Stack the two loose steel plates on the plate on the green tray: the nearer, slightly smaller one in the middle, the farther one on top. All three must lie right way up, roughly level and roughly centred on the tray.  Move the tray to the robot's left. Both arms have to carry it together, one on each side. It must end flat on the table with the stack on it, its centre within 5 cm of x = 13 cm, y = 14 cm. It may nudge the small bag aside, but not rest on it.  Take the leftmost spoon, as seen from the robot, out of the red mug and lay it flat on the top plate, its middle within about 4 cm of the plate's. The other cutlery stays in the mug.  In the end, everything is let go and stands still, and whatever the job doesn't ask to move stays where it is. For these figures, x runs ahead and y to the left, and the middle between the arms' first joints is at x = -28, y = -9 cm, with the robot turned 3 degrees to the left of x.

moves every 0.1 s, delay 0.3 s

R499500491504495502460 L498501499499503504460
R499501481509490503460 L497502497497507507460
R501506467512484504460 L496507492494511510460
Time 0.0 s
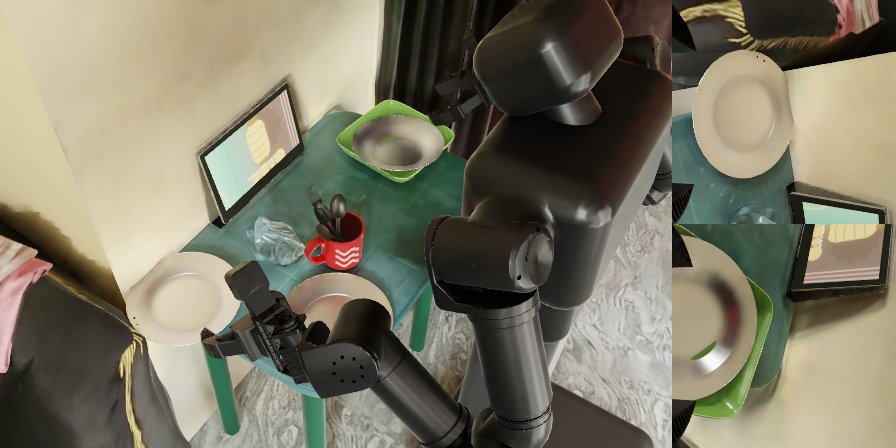C549 R544752556422558522528501596094e649737489 L450753422446558561575499566095e554741357

R500507459515479505460 L494508491493514514460
R502510455517478505468e543459491 L494511489492516516469e506476467
R502510454518477505479e536461503 L494512488492517517479e500477469
R502511453518476504489 L493512486492517517489
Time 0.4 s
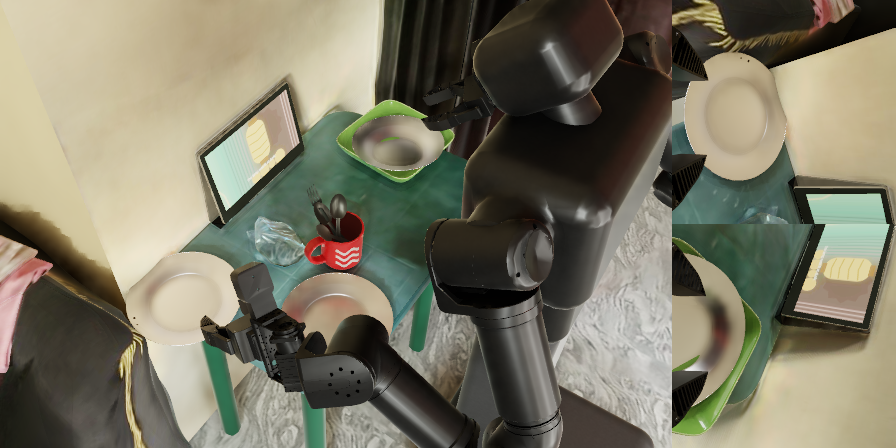C549 R542750545413548514507483598050e659730483 L448753422447552567583516553050e556737350

R501509453518476505500 L492513487492517517500
R500507453518476506500 L491512489491517518500
R500507453519476506500 L491512490491517518500
R500506453520476507500 L490512492492518518500
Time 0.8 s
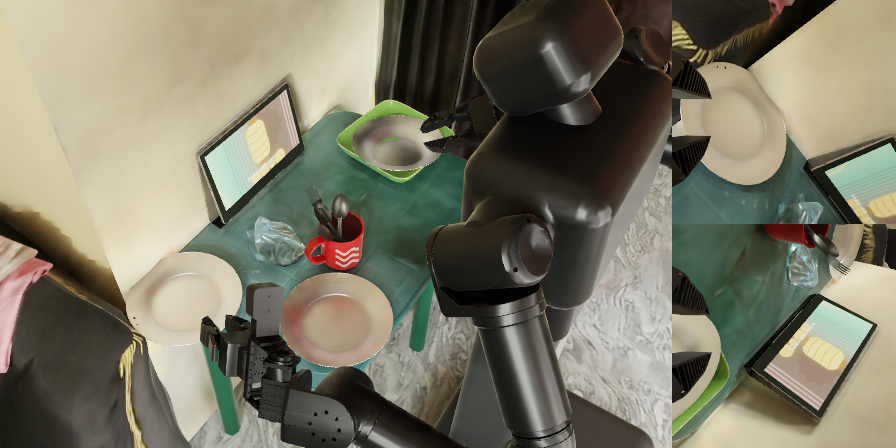C549 R541752524407537493474452584029e670718485 L445756418453545576585547524029e553730340

R499505453520475507500 L488513494492518518500
R496506454520475507500 L488514497492517517500
R493506453520474508500 L488514498493517518500
R487510452520474508500 L488515500493518518500
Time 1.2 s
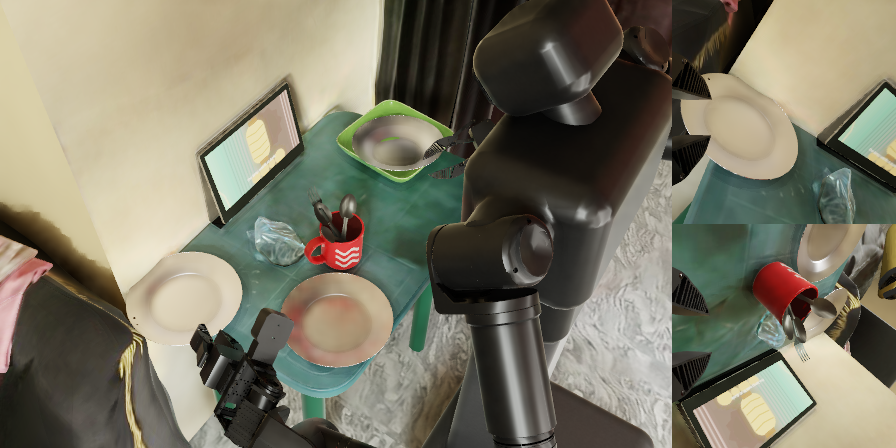C549 R541754507410534473457430557029e670717492 L442760416460543581573568500029e543727337

R482513452521474508500 L487517501492518518500
R473517452520475508500 L486515503492518518500
R467521453519475508500 L486515503493517518500
R464524455518476508500 L485513503494516517500
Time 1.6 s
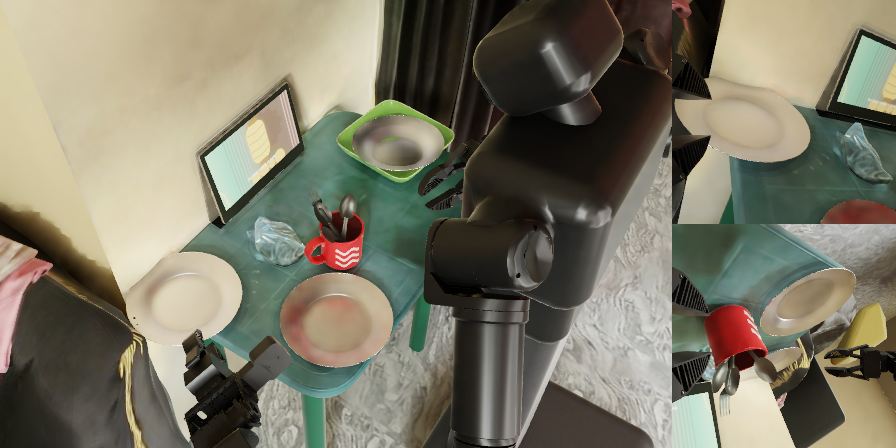C549 R537759487421537451451414515029e662723503 L437765416471543585549584475029e527724337

R463525458517478507500 L487512504494515515500
R469519467512484505500 L489507503495511511500
R477513476509488504500 L492504503497508508500
R489507488505493502500 L496502502498504505500
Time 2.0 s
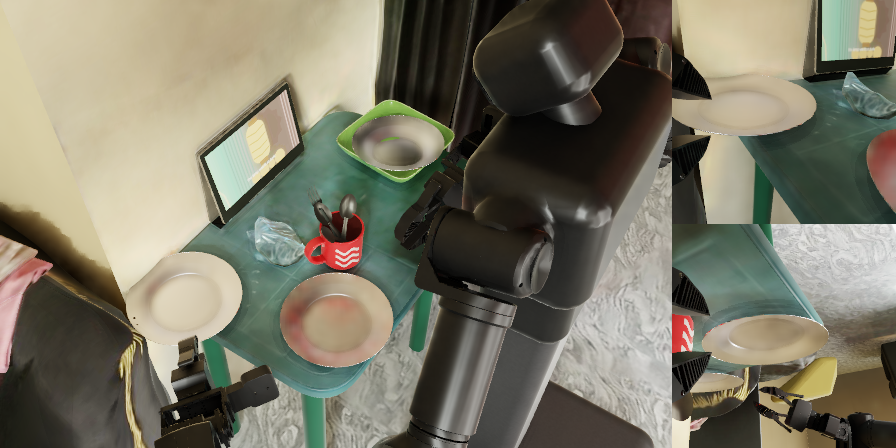C549 R524770469435544438462411476029e644735511 L433772417481546587519589457029e511721342

R496501496 L498500501
hold
hold
hold
